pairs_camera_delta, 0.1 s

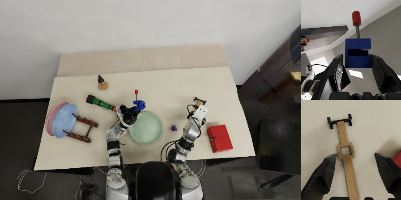R 267 89 1009, 43 -20 88, 80 53 -27, 61. L -65 36 863, 56 -70 -45, -58 5 -81, 41. Camera 1023, 1 -43 -90

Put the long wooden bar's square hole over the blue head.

R: position x=-15 y=+10 z=+30 rotation rx=-4.0 ry=-7.7 rz=-8.1 grip=+1 | L: rotation rx=+0.0 ry=+0.0 rz=+0.1 grip=-41
